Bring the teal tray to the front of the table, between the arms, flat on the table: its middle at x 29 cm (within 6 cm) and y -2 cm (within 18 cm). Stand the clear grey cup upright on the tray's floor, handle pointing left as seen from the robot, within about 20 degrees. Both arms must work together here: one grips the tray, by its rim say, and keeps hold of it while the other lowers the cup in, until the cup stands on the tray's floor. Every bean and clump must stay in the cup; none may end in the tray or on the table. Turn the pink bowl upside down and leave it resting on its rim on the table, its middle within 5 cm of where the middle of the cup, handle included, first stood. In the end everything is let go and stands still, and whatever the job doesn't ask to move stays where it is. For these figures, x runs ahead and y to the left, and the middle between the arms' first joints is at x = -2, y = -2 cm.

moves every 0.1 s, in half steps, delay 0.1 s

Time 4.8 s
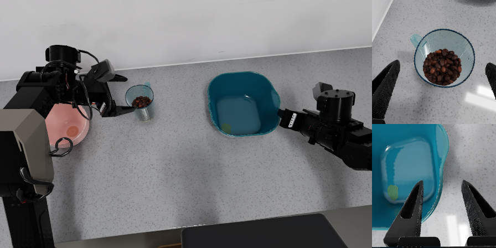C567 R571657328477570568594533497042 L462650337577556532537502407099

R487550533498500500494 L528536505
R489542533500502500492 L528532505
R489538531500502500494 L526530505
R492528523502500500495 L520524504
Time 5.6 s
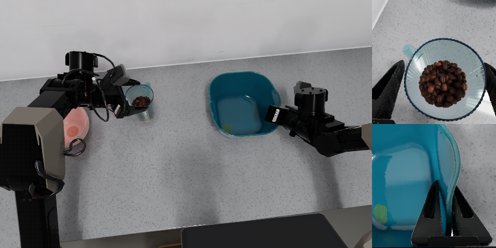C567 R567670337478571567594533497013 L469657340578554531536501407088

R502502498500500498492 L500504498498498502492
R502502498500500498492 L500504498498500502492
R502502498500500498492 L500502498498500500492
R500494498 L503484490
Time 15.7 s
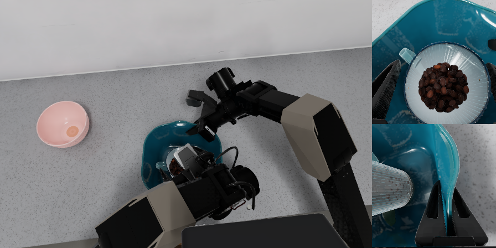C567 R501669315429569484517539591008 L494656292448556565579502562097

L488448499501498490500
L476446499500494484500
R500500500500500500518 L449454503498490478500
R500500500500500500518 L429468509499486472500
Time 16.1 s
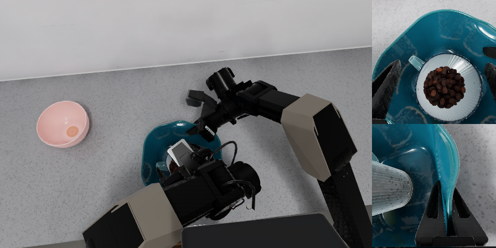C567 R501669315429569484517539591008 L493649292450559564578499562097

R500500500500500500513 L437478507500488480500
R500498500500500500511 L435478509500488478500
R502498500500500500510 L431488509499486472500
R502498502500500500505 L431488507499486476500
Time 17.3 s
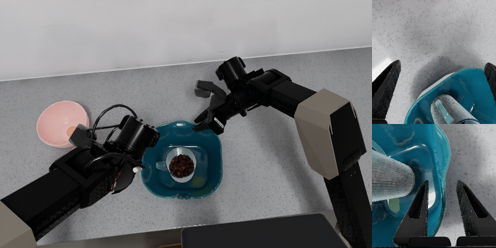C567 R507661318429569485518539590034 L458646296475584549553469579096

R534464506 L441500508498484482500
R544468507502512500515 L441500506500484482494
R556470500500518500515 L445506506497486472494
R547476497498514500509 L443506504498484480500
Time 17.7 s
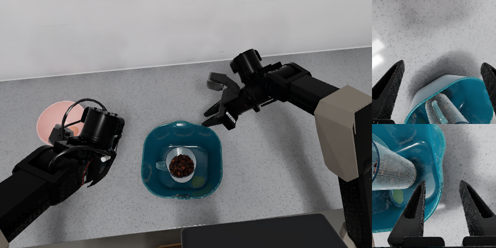C567 R514655319428568489523539589044 L450647298488588545541463583087

R552474501502516500515 L443504504498484482494
R558474500502522500514 L447510505497486474495
R555484496498518498507 L447508505496484479500
R556476500500518500515 L445510504496484481494
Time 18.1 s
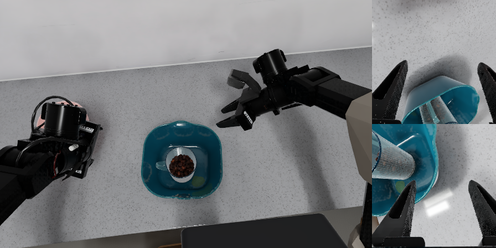C567 R525650319427569498534539586062 L441648299499590543527459587081

R562476500500522500514 L447512505495484475494
R555482498500520500507 L453512503496484479500
R536484500502512500505 L449518505494484477494
R524490497500508500505 L449520505493484469494
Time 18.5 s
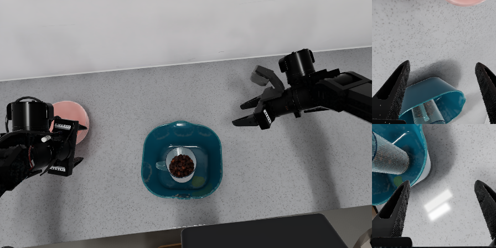C567 R535646320427568507544539581075 L434649300508590542514457589076

R514494497 L439522506491478467492
R508498499 L439522506491478467494
R502498500 L443522506490478465492
L447524505490478465494
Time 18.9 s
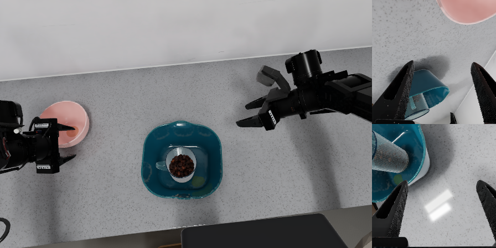C567 R537646319428568509546539579080 L426651301528587541494459591065

L451524505490480465491
L459522504491482467494
L470520503492486479500
L476518499492486479494
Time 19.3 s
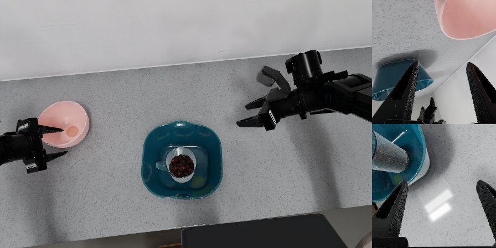C567 R537645319428568509547539579080 L418653302543580541476466591056

L482512500495488475494
L480512502494488477500
L480514502493486473494
L482512502491484469494
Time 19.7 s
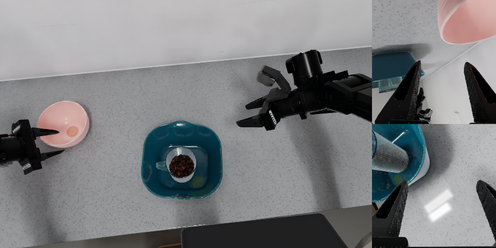C567 R537645319428568509547539579080 L416654302552574543464473590049

L484514498492488477500
L486514499493488475494
L488508501493484467495
L488510501494488479500
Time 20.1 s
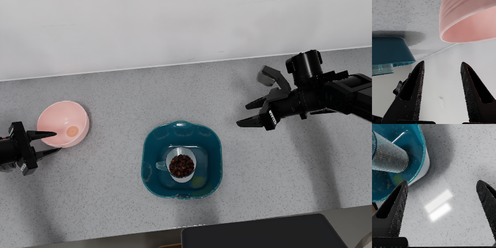C567 R537645319428568509547539579080 L414655303562564545453484587042

L490512499495494493500
L498506500
hold
hold
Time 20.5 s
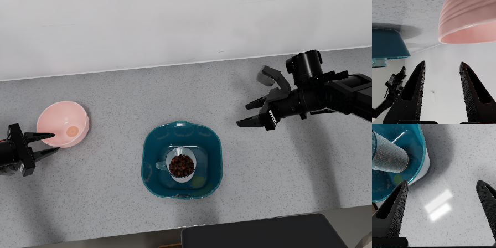C567 R537645319428568509547539579080 L413656303564561546449489585041

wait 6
L504506502502502498500
L508514505504502496500
L517530510505502490493
L527540511505502486493
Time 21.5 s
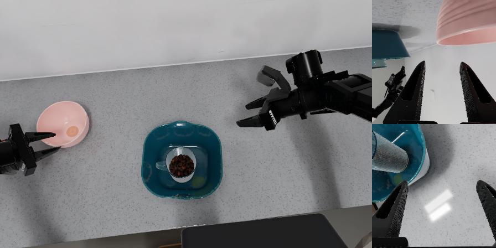C567 R537645319428568509547539579080 L413657304565559548449488585039

L531544511503502486493
L529542511503502488500
L527538513505502492495
L527536511503502492500
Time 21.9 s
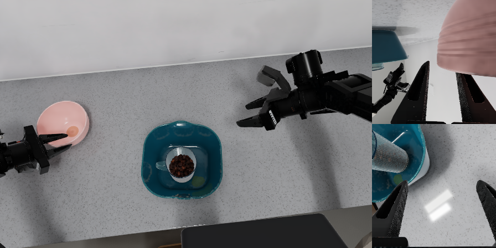C567 R537645319428568509547539579080 L417664307569552550448489584031

L523526506503504494500
L518518504
L508510503500502496471
L504504500500500498471
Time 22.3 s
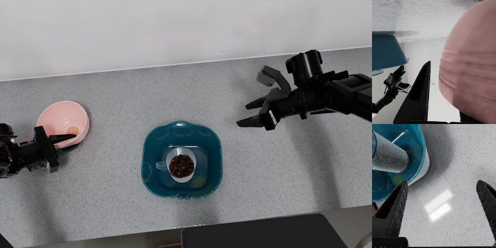C567 R537645319428568509547539579080 L421668309572549550448489585021

L502502498500500500486
L502504498498500500491
L502504496498500500491
L502502498500500500491
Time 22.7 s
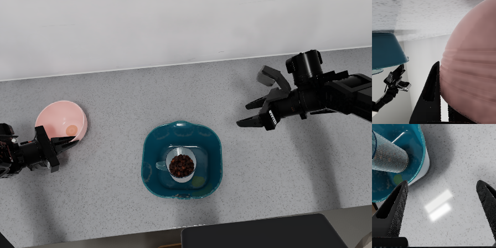C567 R537645319428568509547539579080 L421668309572548550448489585010

L502498498
L502494498
L502478498
L502464498
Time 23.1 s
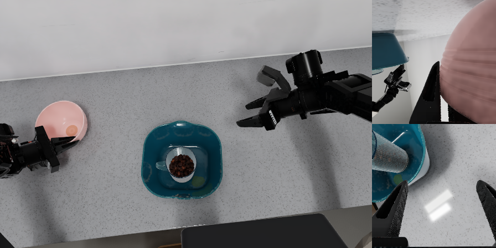C567 R537645319428568509547539579080 L421668309572548550448489585010

L500446502
L495430508
L495434510508502505491
L495444510508502505492
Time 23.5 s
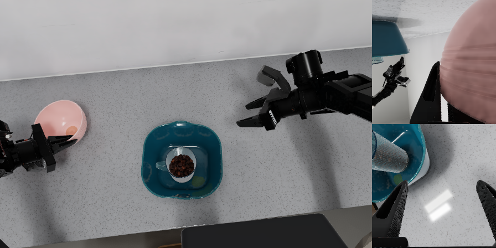C567 R537645319428568509547539579080 L422661308573549548449493585009

L495466508506500503492
L495480506506500503492
L496488504
L496488504
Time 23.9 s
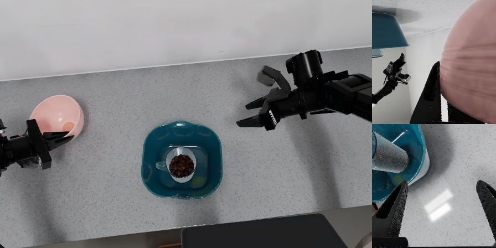C567 R537645319428568509547539579080 L422657308573549548449492586009

L495488506
L495488506
L498490504
L498494502
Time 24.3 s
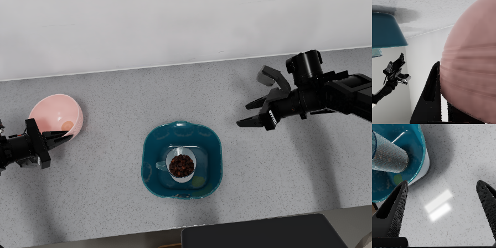C567 R537645319428568509547539579080 L422656308573549549449491586009

hold
hold
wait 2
L502500500519512512492
L502500500536524524492
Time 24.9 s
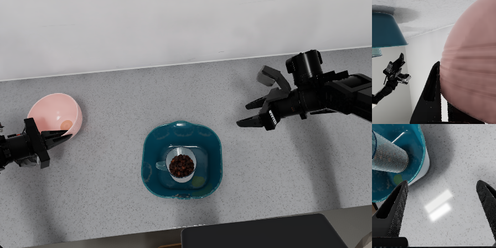C567 R537645319428568509547539579080 L421655309572549549451486586009

L502500498555538536492
L500500500571548548492
L500504502575550550492
L500506500573550550492
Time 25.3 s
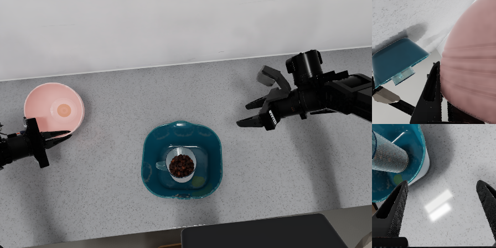C567 R537645319428568509547539579080 L422654309572548550489437577009

L500506500564544543492
L498506500553536536492
L510506517536524522492
L523506535523514510492
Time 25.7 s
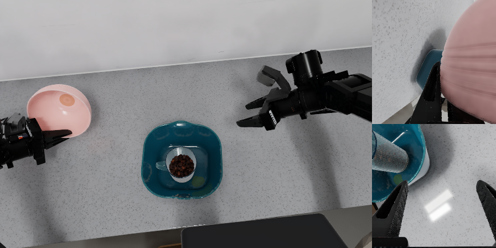C567 R537645319428568509547539579080 L422654309572547550529413540009

L537506548525516509492
L549506553529520509492
L551508554529520509492
L551510554529520509492
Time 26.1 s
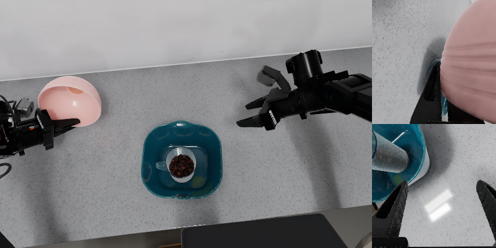C567 R537645319428568509547539579080 L427653318573543552541410516009

L547510551531520509492
L545512551531518509492
L545512549531518509492
L545514549531516509492
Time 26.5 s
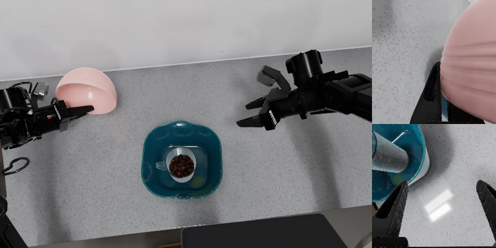C567 R537645319428568509547539579080 L435653329577537553549413490009

L543516549531516511492
L541518547531516511492
L540518544531514511492
L538520544531514511492
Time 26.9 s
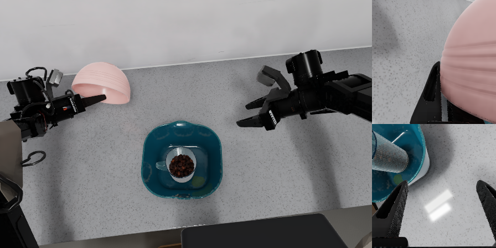C567 R537645319428568509547539579080 L441653337579531553553421468009

L538524542531514509492
L536524542531512509492
L534530538531512511492
L534530536531512511492
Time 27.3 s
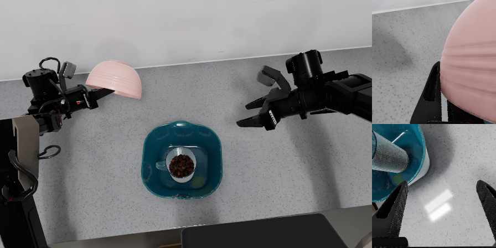C567 R537645319428568509547539579080 L448655345581525553555437445009

L532530536531510511492
L533532534531510511492
L531534531531510509492
L529536531533508510492
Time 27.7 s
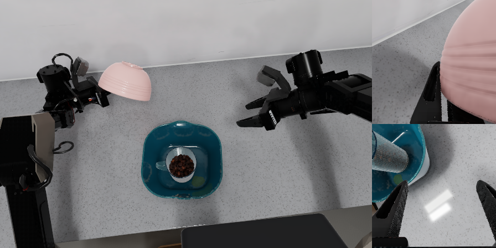C567 R537645319428568509547539579080 L454657353583518552555461426009

L525542527533508511492
L524546523531508511492
L520546520531506511492
L518548518529504509492
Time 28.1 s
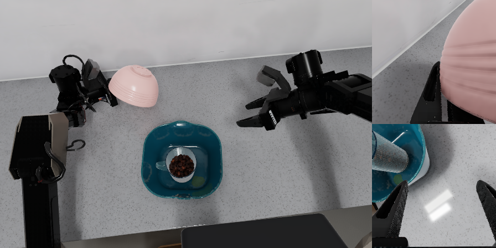C567 R537645319428568509547539579080 L457662359585512552553486416009

L513538509515504506492
L510538505512504505492
L508532505515502506492
L508528505516502504492
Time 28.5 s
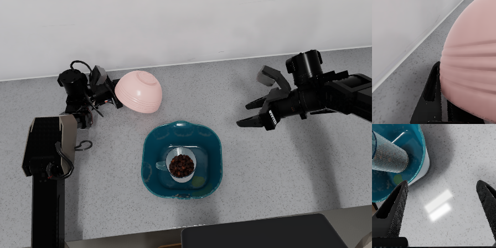C567 R537645319428568509547539579080 L459667361585509551551502414009

L510526503510502503492
L508528501
L506524499
L504524498
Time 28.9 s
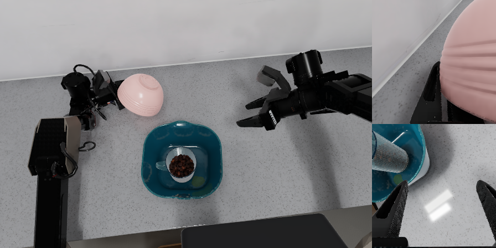C567 R537645319428568509547539579080 L460670361586507551551509414009

L504522500
L504516500
L504512498
L504510498
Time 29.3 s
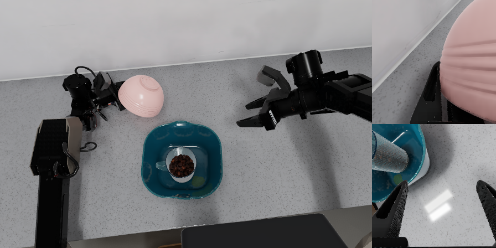C567 R537645319428568509547539579080 L460672362586507551550509414009

L504510498
L504510498
L504510498
L504510498
L502508498
L502508498
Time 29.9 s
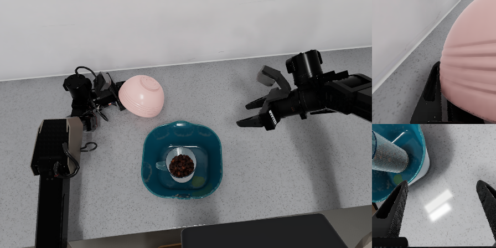C567 R537645319428568509547539579080 L460672362586506551550510414009

L500508498
L500506498
L500506500
L500506498
L500506498
L500506498
L500504498
L500504498
L500504500
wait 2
L500504500500500500514
L500502500500500500511
L496506498498500504517
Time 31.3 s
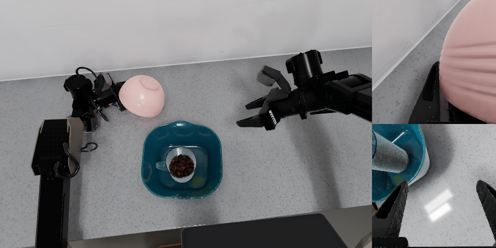C567 R537645319428568509547539579080 L460674361586507551550508414015

L492496499499500506510
L486496499495500510515
L480498498493498513511
L476498496493498511517
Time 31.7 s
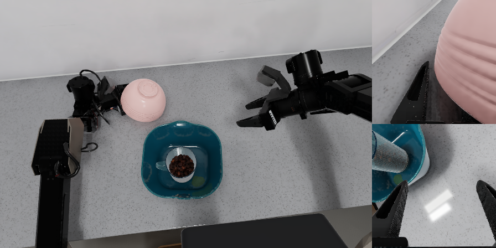C567 R537645319428568509547539579080 L461679360586513550549506413032

L472496495495498510513
L467494492497498508515
L463494492499498506510
L457492487502498504505
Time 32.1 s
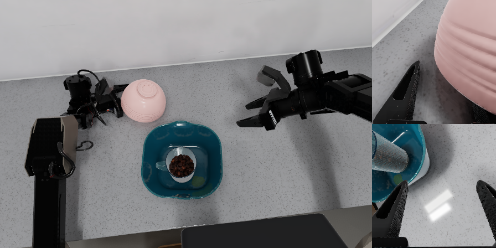C567 R537645319428568509547539579080 L457681357585523548549505413055

L454492483
L452492483
L452492483
L450490481
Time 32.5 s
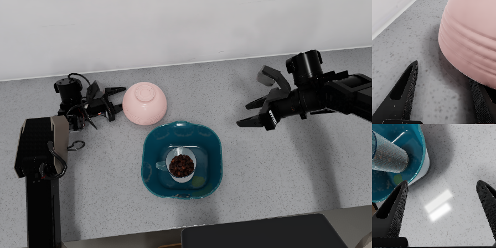C567 R537645319428568509547539579080 L451681354585523548548505413057

L450488481
L446476480500492504500
L444462478497490506500
L450428479497486510510
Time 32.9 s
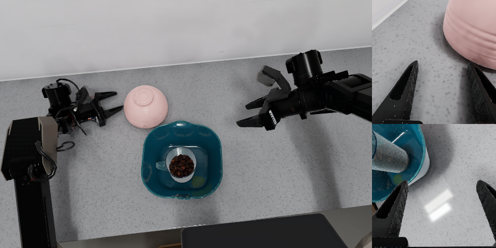C567 R537645319428568509547539579080 L443682349583525549550504413057

L454398481499484512510
L465366486505486513515
L471354489507488513511
L479380492507490511508
